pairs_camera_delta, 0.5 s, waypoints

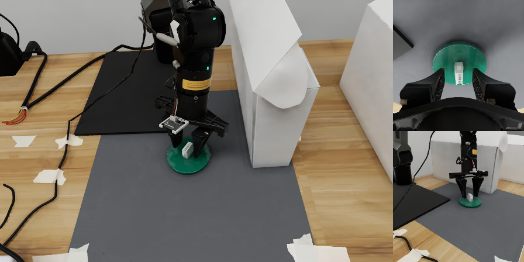R -18 28 514, -8 79 60, 84 38 -38, 41. Camera 446, -8 -63 -77

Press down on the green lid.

position x=-7 y=-48 z=-34 rotation rx=-0.1 ry=+0.4 rz=+0.0 grip=+1
